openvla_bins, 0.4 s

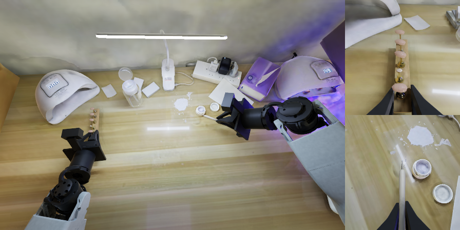R 156 17 522, -59 6 81, 37 -86 34, 8. L -269 65 544, -10 -62 77, 99 -10 5, 19. Camera 559, 1 -38 -92

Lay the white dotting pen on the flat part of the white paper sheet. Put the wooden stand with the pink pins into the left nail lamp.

151 100 139 129 136 151 0 104 130 127 128 120 112 38
